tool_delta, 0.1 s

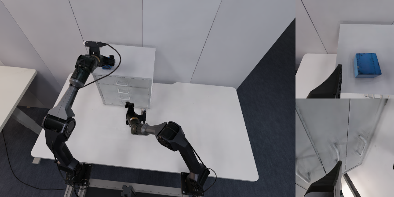R -109 930 529, -35 45 82, -1 87 -49, 98. L -229 610 659, 3 61 79, 100 -1 -4, 98. Camera 1034, 2 83 56, 100 -2 0

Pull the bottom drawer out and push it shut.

R500498490499500506501 L506502480499504501501
